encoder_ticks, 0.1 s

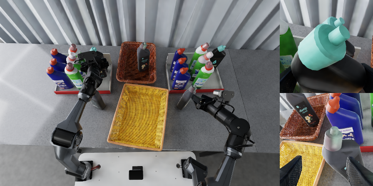R joints -32 62 -61 52 65 -39, 293 -294 257, 79 38 -48, 16 -89 -43, 57. L joints -17 110 -97 44 37 -56, 543 227 211, 84 21 -50, 24 -97 0, 81. Camera -4 -8 926, 44 -1 -90, -2 -100 1
1688,2751,1353,2638,2784,1604,57,1853,3295,939,2551,2469,1415,81

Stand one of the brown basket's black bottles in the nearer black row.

1692,2766,1354,2636,2747,1607,56,1858,3303,946,2560,2471,1406,40
